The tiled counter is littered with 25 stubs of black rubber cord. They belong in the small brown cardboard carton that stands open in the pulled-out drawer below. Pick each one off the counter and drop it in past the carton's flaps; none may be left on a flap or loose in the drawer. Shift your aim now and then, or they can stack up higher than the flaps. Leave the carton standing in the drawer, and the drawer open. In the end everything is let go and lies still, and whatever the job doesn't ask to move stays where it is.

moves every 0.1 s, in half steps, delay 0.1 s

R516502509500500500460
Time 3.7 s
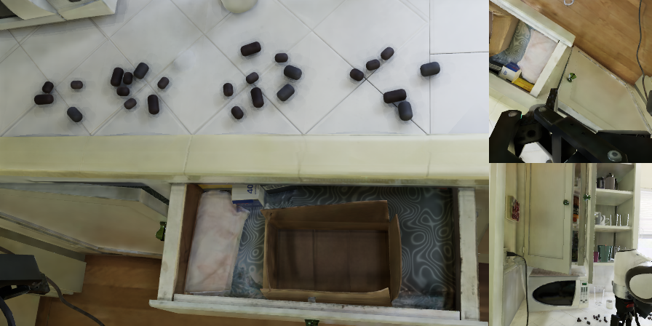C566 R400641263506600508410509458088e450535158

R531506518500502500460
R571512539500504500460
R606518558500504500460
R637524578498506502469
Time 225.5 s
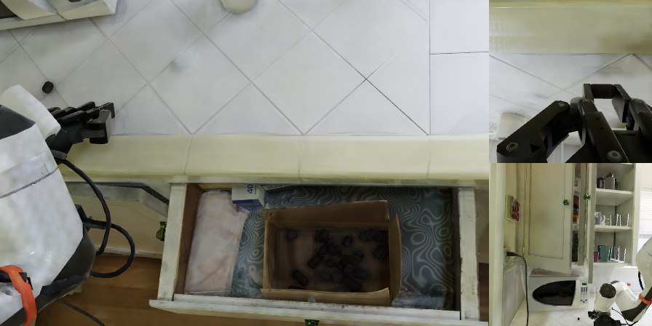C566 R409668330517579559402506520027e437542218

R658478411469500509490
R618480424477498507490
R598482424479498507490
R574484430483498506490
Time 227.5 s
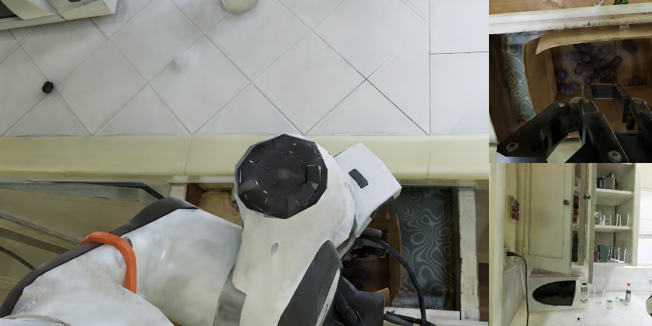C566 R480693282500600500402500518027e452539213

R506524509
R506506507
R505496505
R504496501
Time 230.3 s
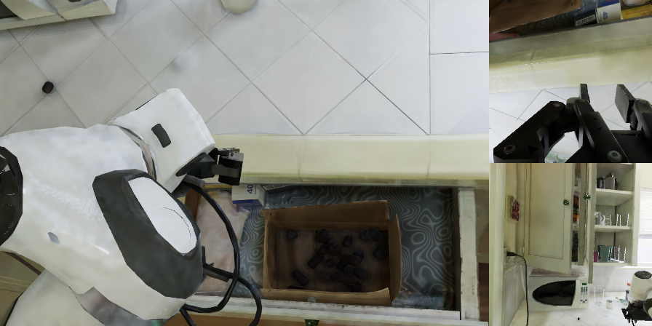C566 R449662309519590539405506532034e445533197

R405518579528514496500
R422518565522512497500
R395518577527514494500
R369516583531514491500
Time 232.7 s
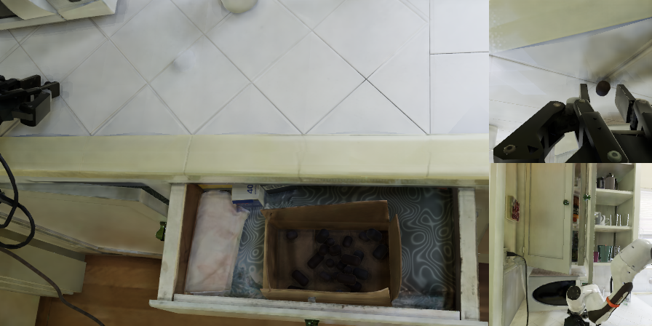C566 R380672345528575559410500543034e425556235

hold
hold
hold
hold
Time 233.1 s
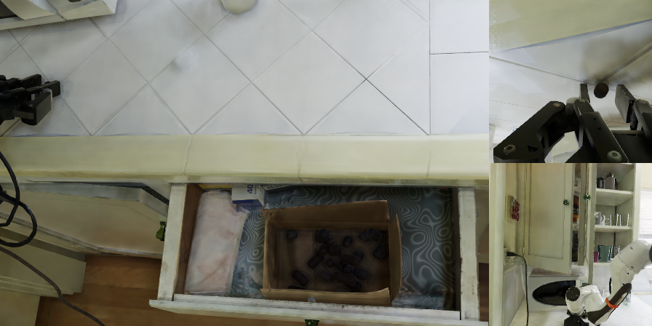C566 R380673346529575560409501542034e424556235

hold
hold
hold
hold
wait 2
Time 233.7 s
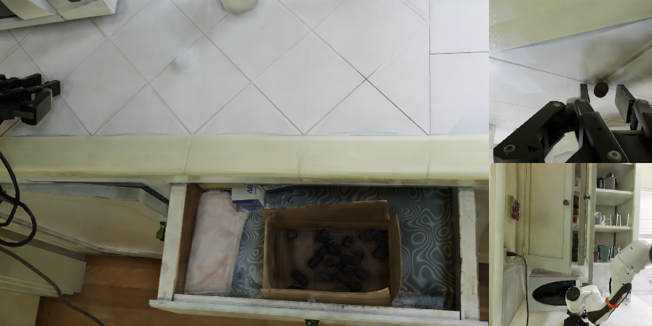C566 R380673346529575560410500543034e424556235

hold
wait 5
R502498498500500500467
R502498498500500500467
R500498498500500500471
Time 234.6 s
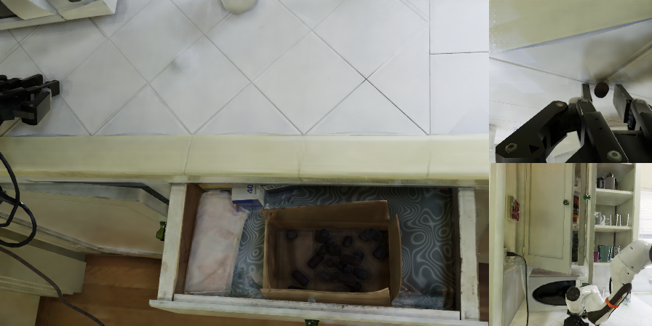C566 R380673346529575560410500543025e424556235

R500498500500500500481
R496486493500500500487
R493474487500500500487
R513466468500500500487
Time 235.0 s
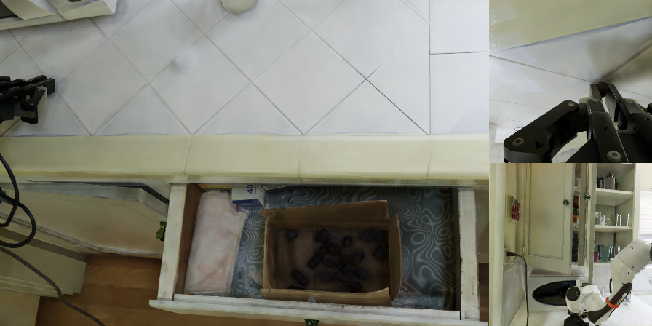C566 R380672346529574560410500543014e425555234

R536464451
R590470434
R635476426
R669482424
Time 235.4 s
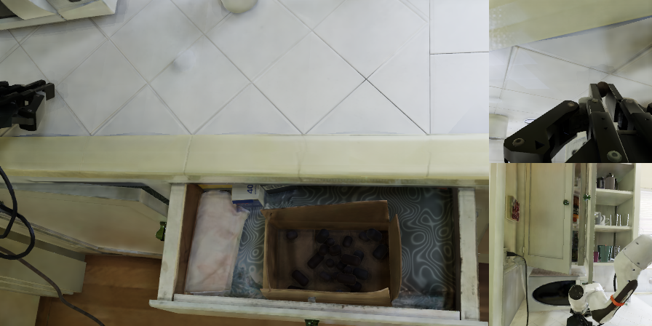C566 R385667341530574561410501543014e427550229

R687486422
R686488416490498509490
R679488412482498512490
R671484406473498516490
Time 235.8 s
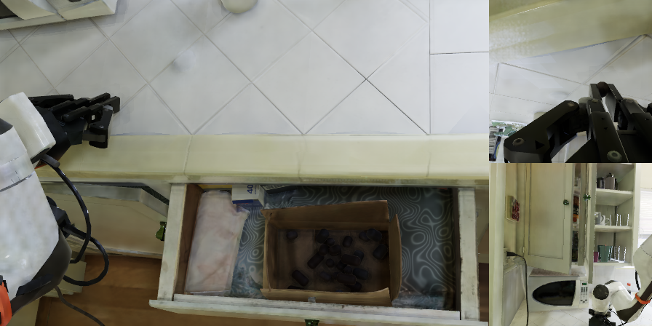C566 R413667331530575559410501544014e436542218

R665482403467496518490
R641480406463496519490
R604480425471494515490
R583482432473492514490
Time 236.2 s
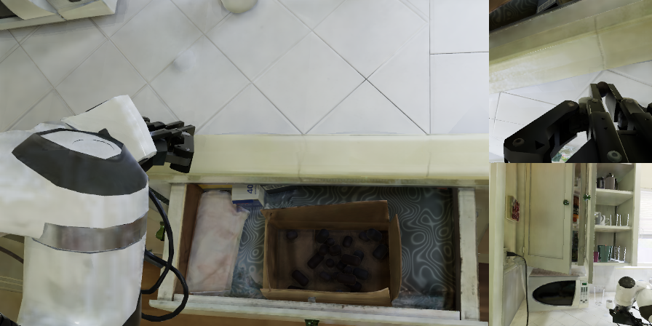C566 R439666317524586544411501546014e443536206

R565486442478492513490
R575488434474492514490
R567490444480492513490
R591490422471492515490
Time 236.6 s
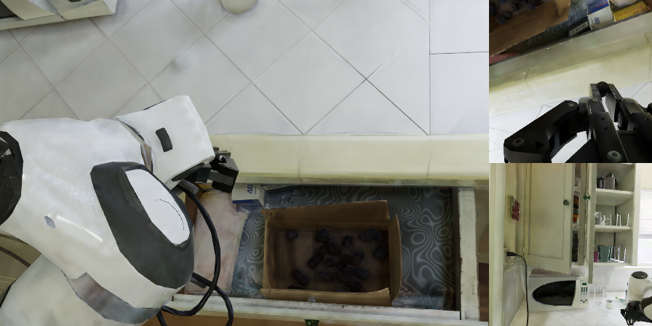C566 R450665307517593532411500546014e445534198

R603516405463492517490
R613540394458492522490
R593588411462494521490
R571628435464494521490
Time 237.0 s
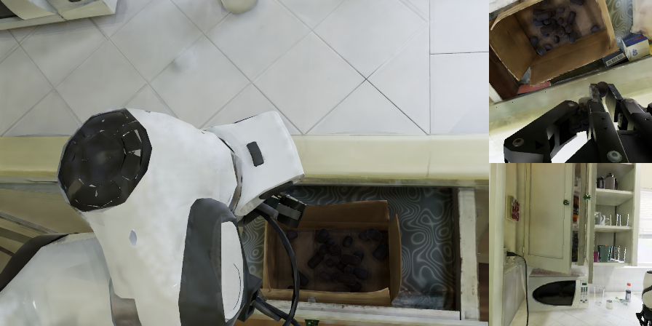C566 R466669292508599515411501546014e447533194

R540650468473494514490
R523660495479494509490
R517634519491494504490
R515608531496494501490
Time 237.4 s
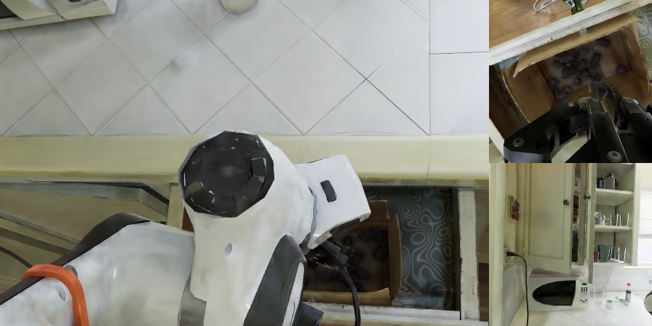C566 R472687281500600501411500545014e449536205

R512568536
R513536538
R514516536
R514506534504496501490
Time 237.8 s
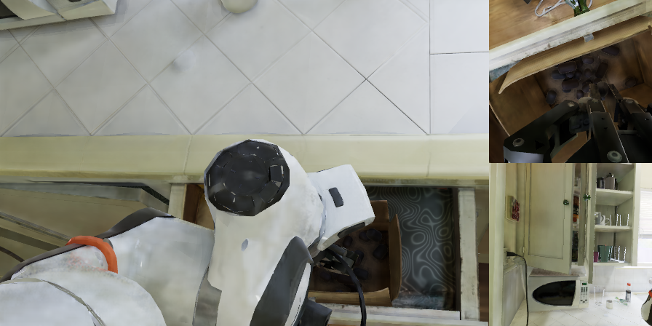C566 R472697281500600498410501544014e450541217

R513504530504496501490
R513504528
R511506522
R507508515
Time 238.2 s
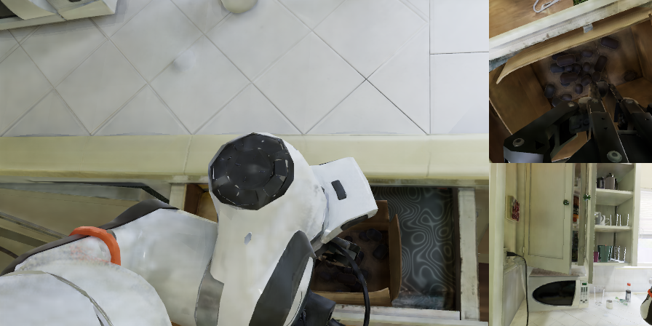C566 R473697284500600499410500543014e450541218

R504508507
R501506504
hold
hold
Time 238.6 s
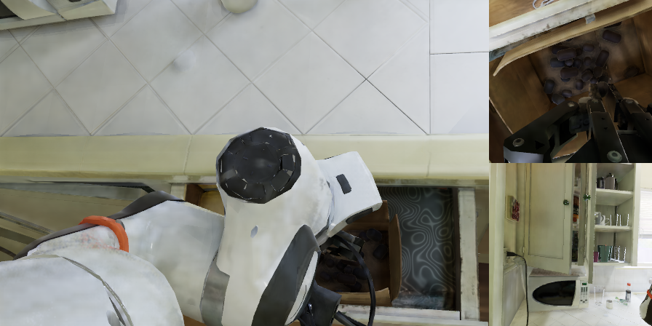C566 R474698286500600499410500543014e450542220

R500496498
R500496498
R500496498
R500496498
R500496498
R500496498
R500496498
R500496498
R500496498
R500496498
R499496496
R499496496
R499498494
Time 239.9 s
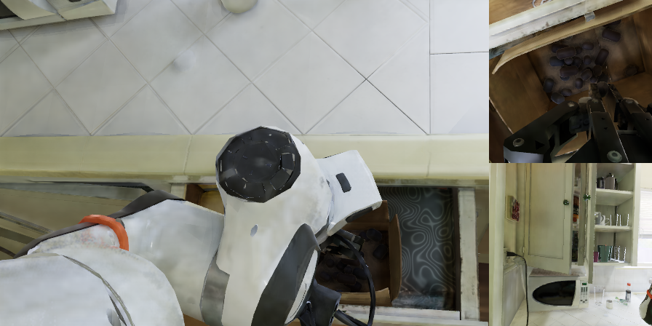C566 R474698286500600500410500543014e450542220

R499500494
R499500494
hold
hold
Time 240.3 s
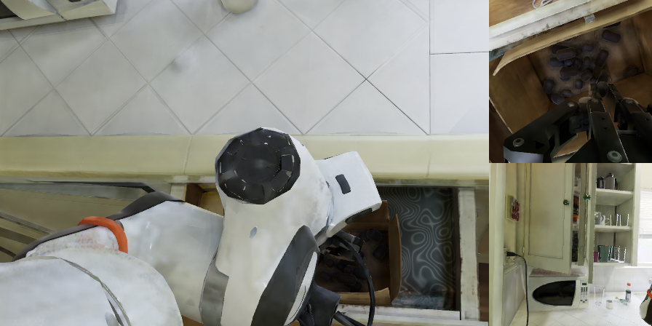C566 R474698285500600500410500543014e450542220

hold
hold
hold
R500500500500500500532
R500500500500500500532
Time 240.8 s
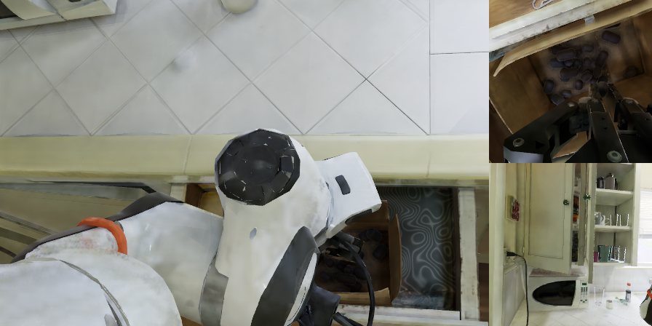C566 R474698285500600500410500543014e450542219

R500480500500500500531
R500458500500500500521
R500408500500500500512
R497364497
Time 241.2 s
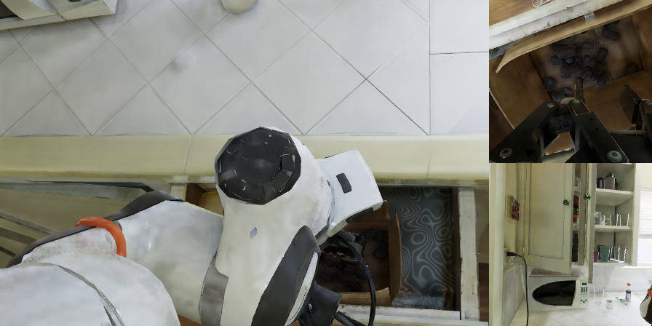C566 R474695286500600500410500543044e450541216

R493340495
R490332492
R491362490
R493398489
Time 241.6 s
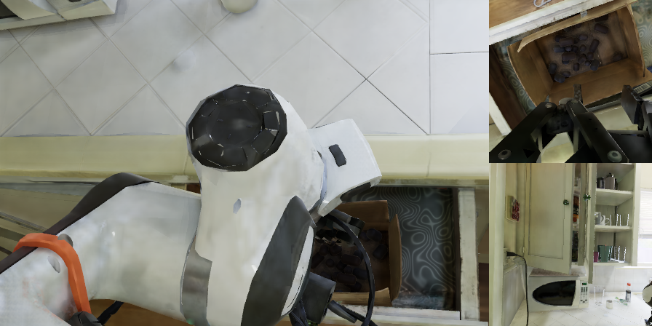C566 R474675287499600501409499542045e450535200

R496444491
R498480492495502497500
R501500494495502495500
R501508496493502495500
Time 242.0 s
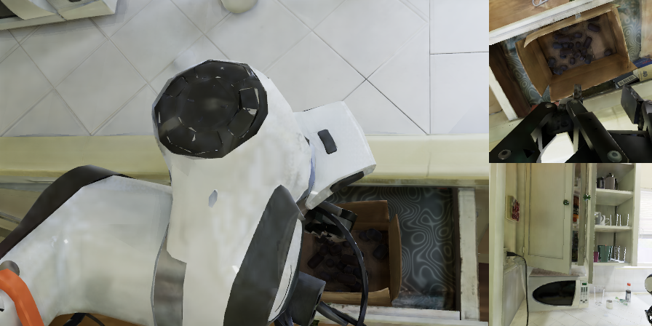C566 R473664286498600502409497542045e449532189

R502506498495502495500
R502504500495502497500
R502504502
R502504502
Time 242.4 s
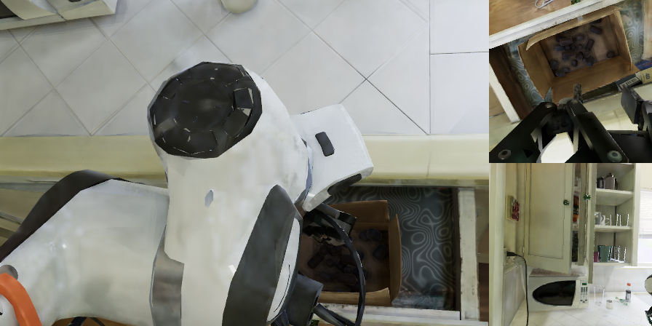C566 R473664285499600501409499542045e449532189

R503502503
R503502505
R503500505
R503500505
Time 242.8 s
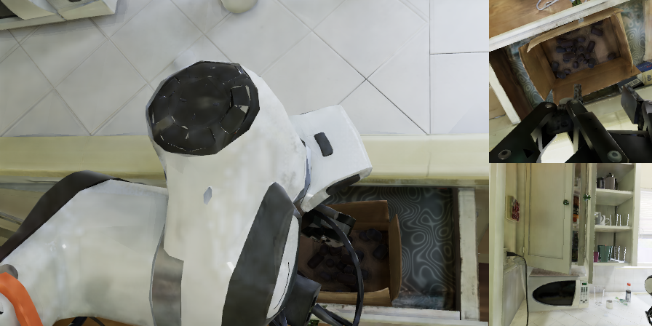C566 R473665285500600500410500543045e449532190

R501500504
hold
hold
hold
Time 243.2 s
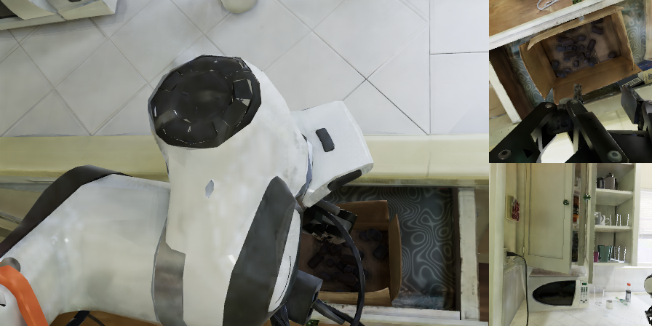C566 R474665286500600500410500543045e449532191

hold
hold
hold
hold
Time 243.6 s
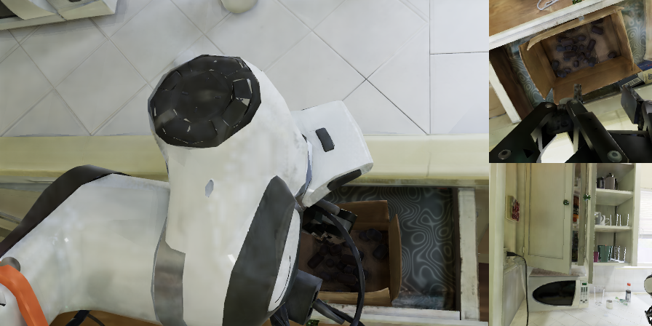C566 R474665286500600500410500543045e449533191

hold
hold
hold
hold
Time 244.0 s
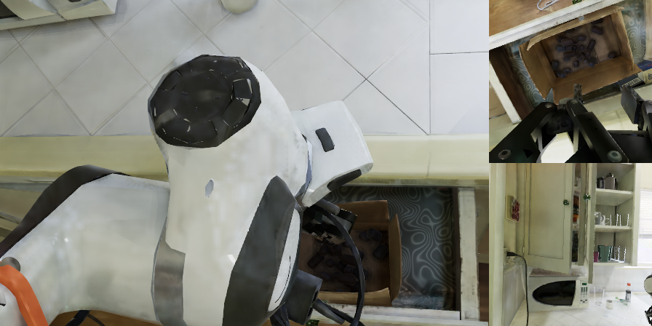C566 R474665286500600500410500543045e449533191

hold
hold
hold
hold
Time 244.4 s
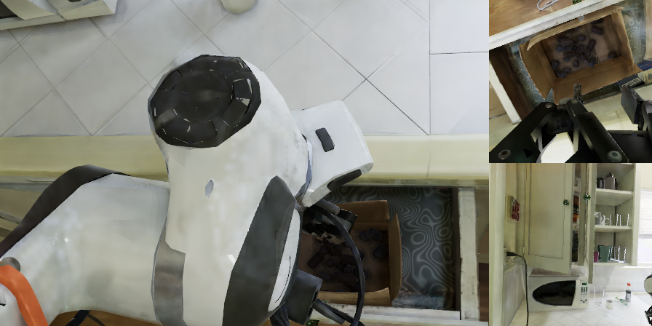C566 R474665286500600500410500543045e449533191

done
